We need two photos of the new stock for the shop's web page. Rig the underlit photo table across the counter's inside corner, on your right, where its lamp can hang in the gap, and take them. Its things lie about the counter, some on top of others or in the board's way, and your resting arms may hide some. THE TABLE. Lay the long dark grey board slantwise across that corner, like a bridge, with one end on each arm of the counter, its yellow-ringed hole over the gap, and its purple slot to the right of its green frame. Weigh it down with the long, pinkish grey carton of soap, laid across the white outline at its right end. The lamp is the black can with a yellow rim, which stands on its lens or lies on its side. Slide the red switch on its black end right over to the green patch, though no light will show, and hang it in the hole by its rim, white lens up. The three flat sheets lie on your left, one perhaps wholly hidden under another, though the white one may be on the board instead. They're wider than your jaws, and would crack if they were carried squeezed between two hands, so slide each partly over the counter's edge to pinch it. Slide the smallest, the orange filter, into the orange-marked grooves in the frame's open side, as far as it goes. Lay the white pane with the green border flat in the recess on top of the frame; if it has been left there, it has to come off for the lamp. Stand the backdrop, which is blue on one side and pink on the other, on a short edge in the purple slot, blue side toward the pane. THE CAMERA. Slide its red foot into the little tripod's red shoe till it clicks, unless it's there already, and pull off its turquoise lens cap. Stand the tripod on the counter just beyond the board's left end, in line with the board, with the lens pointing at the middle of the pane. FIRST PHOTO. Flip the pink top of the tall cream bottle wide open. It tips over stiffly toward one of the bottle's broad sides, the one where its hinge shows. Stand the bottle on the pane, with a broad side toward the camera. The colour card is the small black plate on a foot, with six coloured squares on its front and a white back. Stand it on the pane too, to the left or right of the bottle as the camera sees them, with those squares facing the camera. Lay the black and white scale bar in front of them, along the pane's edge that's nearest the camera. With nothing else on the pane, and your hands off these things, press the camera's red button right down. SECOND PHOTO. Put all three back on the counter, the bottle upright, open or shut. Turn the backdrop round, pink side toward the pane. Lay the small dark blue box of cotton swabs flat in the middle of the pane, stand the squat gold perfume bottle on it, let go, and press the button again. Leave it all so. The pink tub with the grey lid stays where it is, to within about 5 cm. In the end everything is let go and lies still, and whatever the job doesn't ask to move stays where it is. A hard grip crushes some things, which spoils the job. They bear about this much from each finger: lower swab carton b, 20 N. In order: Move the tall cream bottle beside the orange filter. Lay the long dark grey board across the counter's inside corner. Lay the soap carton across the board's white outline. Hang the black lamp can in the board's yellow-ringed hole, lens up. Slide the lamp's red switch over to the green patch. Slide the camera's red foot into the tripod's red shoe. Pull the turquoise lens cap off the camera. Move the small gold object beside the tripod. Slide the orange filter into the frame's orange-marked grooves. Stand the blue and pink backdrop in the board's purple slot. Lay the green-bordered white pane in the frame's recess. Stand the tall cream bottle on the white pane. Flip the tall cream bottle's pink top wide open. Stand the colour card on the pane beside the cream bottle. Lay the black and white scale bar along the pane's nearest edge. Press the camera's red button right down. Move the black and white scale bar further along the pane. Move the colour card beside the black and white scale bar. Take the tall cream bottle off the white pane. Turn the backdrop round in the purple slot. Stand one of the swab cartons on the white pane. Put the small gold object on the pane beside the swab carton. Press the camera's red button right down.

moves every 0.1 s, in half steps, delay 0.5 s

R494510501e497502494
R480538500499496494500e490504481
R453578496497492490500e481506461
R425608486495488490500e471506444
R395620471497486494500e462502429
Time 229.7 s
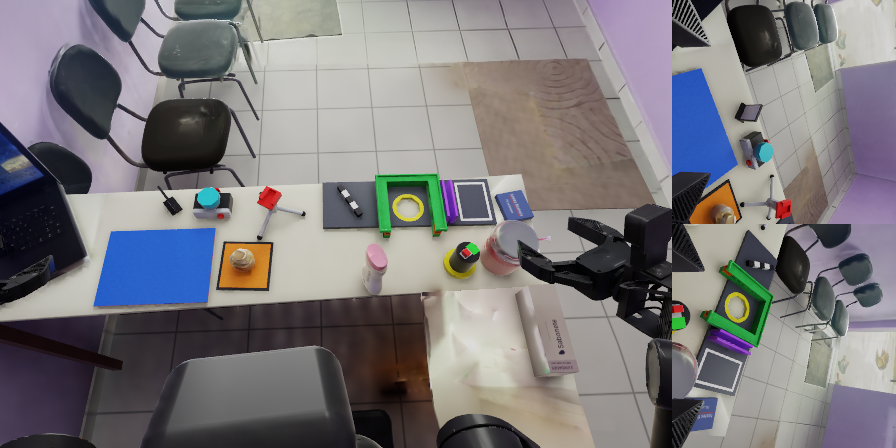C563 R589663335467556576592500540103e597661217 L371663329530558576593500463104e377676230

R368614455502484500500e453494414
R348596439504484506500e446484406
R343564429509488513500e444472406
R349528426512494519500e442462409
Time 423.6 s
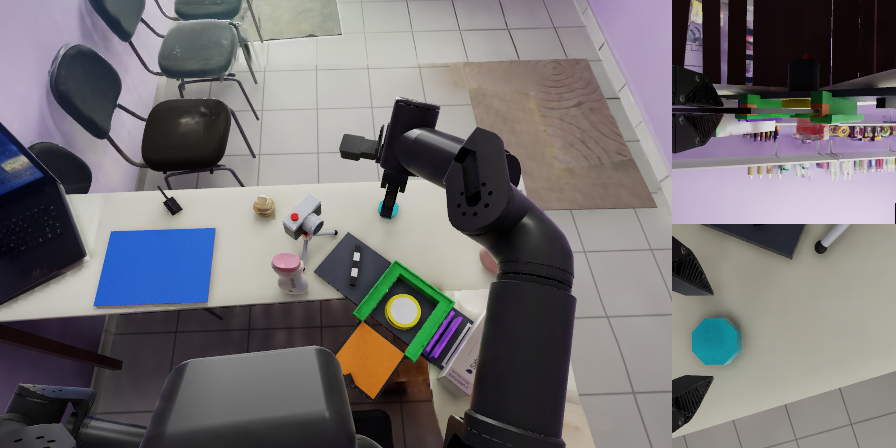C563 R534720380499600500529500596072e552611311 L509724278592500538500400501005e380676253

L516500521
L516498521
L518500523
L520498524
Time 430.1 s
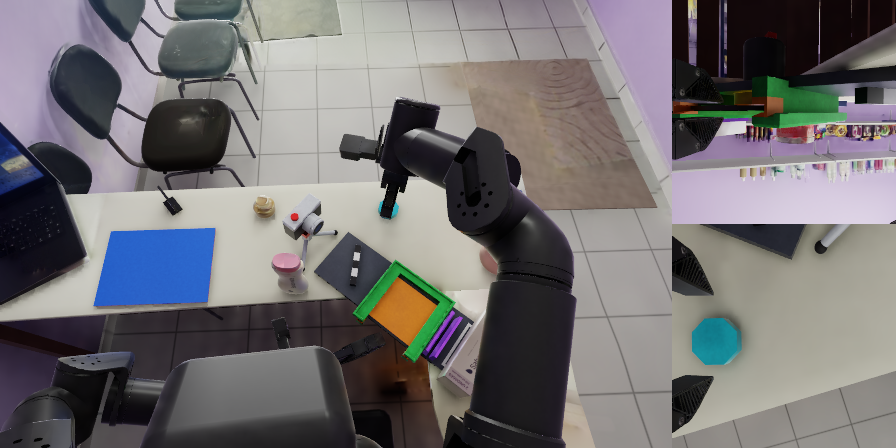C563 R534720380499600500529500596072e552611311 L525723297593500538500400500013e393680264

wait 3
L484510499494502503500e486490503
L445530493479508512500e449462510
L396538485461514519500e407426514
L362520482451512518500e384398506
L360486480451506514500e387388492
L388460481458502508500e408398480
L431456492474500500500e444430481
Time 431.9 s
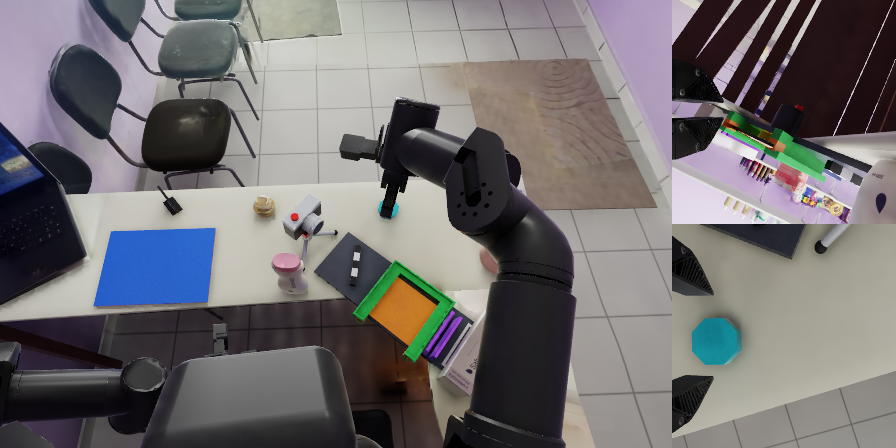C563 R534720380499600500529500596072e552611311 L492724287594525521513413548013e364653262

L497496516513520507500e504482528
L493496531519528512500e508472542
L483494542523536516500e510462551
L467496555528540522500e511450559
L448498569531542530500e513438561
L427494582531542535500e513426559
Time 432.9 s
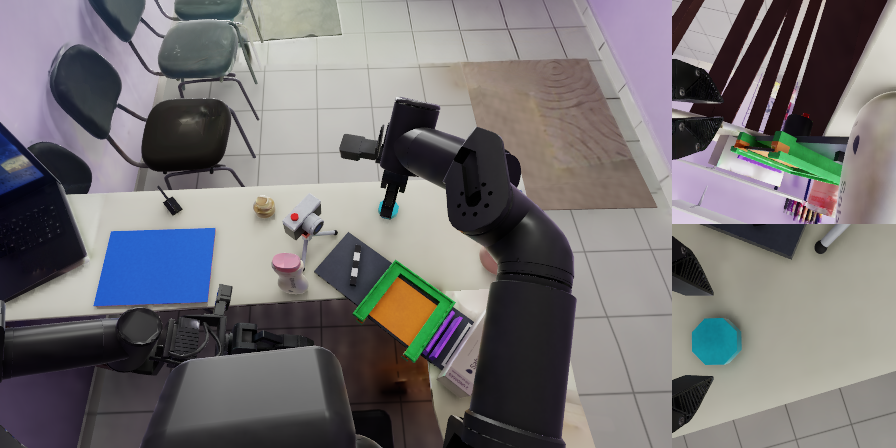C563 R534720380499600500529500596072e552611311 L485724294592539496538411523013e366643273

L384444598524518542500e513420517
L399442585521514534500e511432511
L421452563516510527500e508446505
L453468540509504517500e506466501
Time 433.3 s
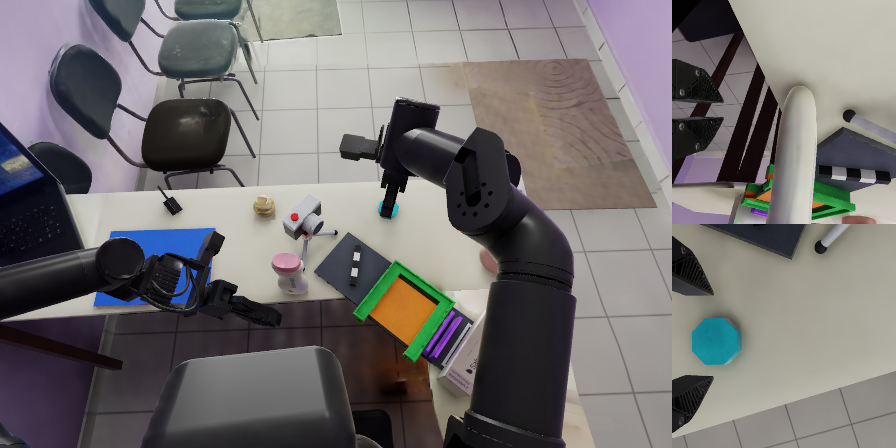C563 R534720380499600500529500596072e552611311 L465723310573567482566426491013e368628282

L483484517505502508500e502486500
L496496502
hold
hold
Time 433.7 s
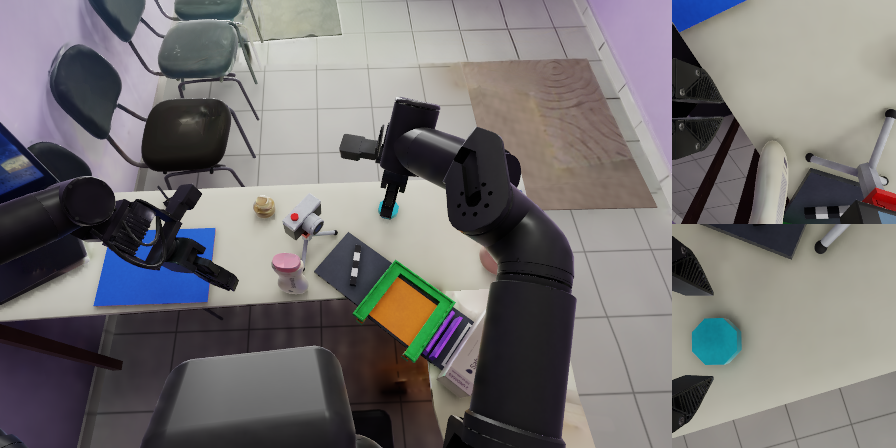C563 R534720380499600500529500596072e552611311 L442713327549586486581449473013e371614286

hold
L480510528504494506500e502500504
L424530601516476523500e511498511
L350542673530456544500e522496522
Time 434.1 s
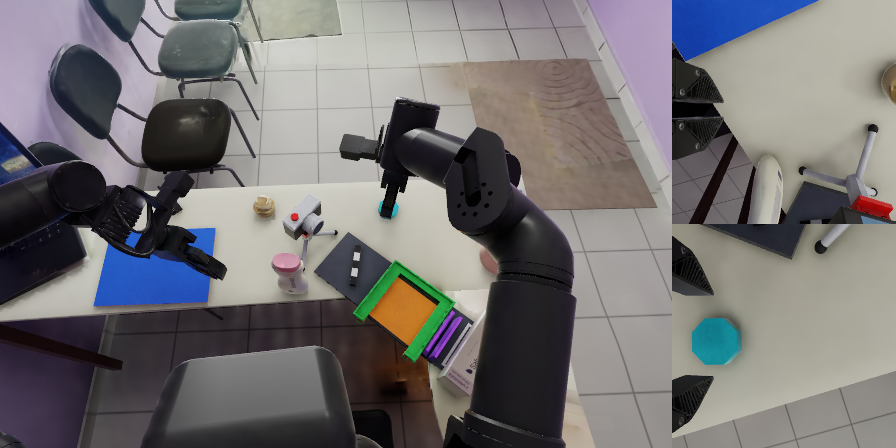C563 R534720380499600500529500596072e552611311 L438710331544589488584454470013e371611286

L300528694535446555500e528496526
L297500666531450554500e528496526
L358486606521468536500e522498518
L443490543509488513500e511498509
L491498509
hold
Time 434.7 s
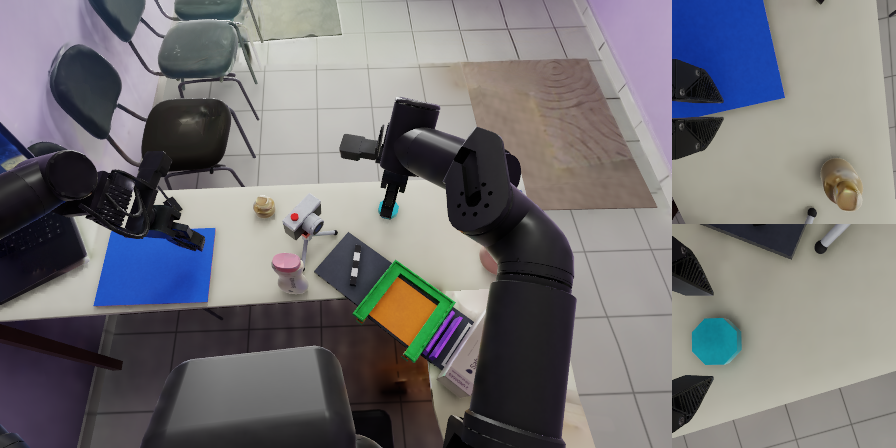C563 R534720380499600500529500596072e552611311 L415716355524597510596478485013e374610288

L502498504
hold
hold
hold
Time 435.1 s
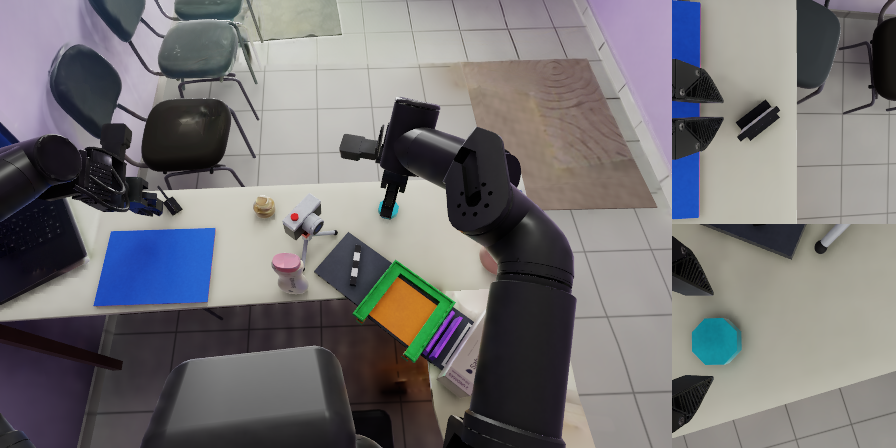C563 R534720380499600500529500596072e552611311 L392715373500597524600499503013e377610291

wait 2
L500512500500500500536
L500524500500500500536
L500534496498500502527
L499536494498500502511
L500536496
L498536496
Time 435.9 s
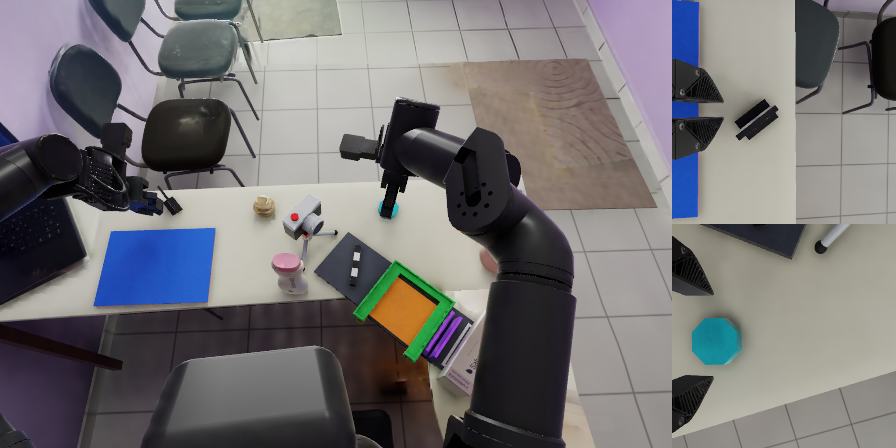C563 R534720380499600500529500596072e552611311 L392715374500597524600499503017e377610292

L499528494
L499528494
L500532496
L499530494
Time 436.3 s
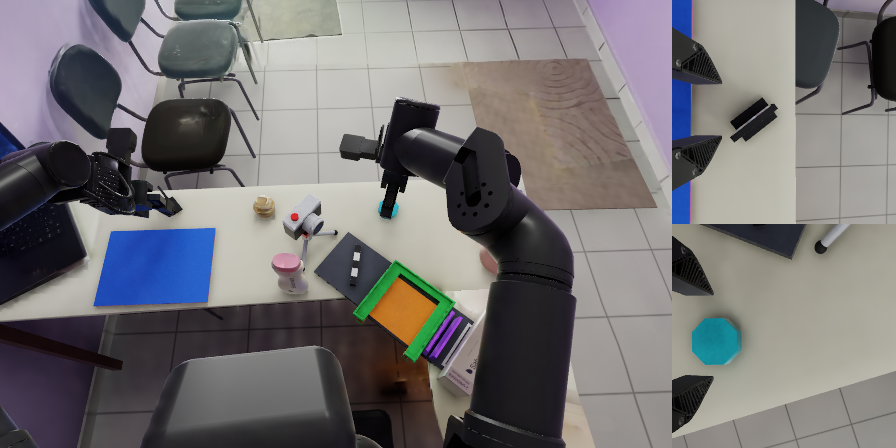C563 R534720380499600500529500596072e552611311 L392720374499597525600500503048e378612293

L499522494
L500516496
L501512490
L500508482
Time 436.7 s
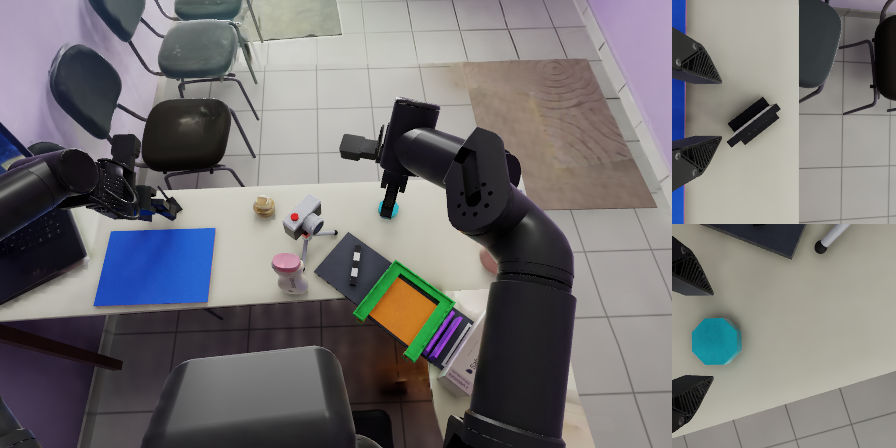C563 R534720380499600500529500596072e552611311 L392725374499597525600500503049e379615294

L498504474
L496500474
L496500478
L496502478500498500500
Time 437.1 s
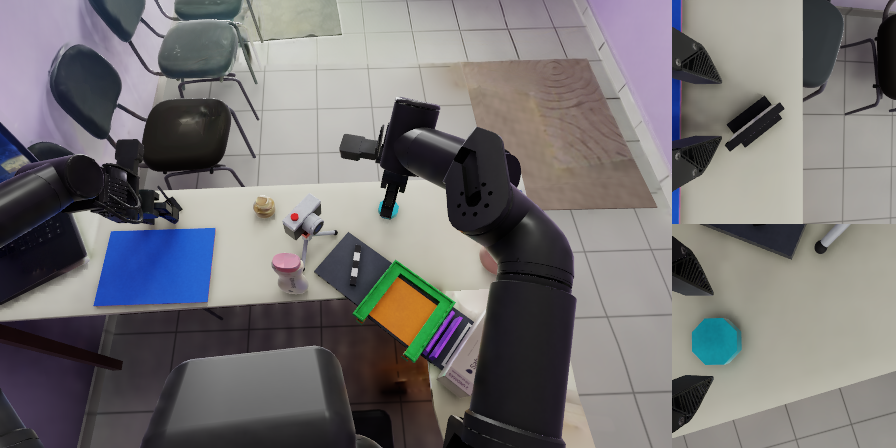C563 R534720380499600500529500596072e552611311 L392728374499597525600500503049e379617294

L496502476
L498502476
L498502480498498498500
L496502482
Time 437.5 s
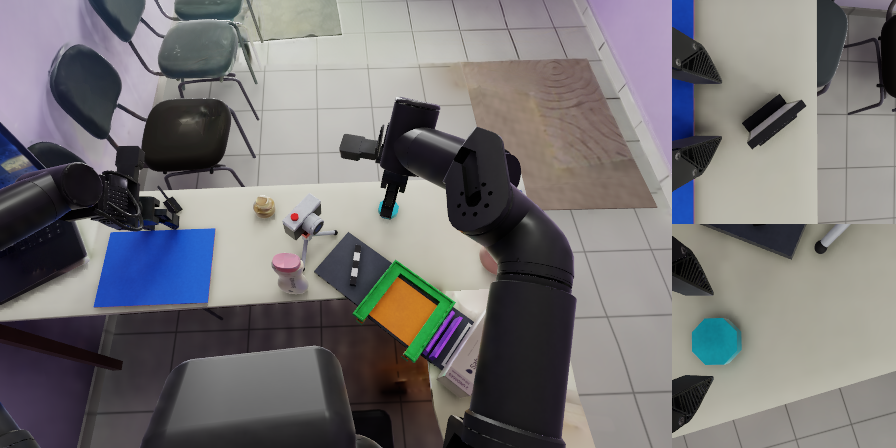C563 R534720380499600500529500596072e552611311 L393729370499597524600500503049e376616291

L497502486
L497502486
L497502486
L497502484500498500500
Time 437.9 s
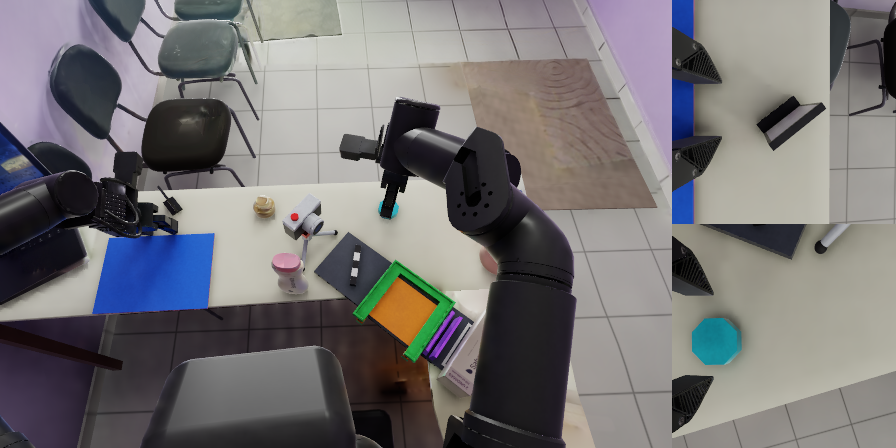C563 R534720380499600500529500596072e552611311 L392729366499597525600500504049e373616289

L497502486
L499504486
L499502488
L497502486
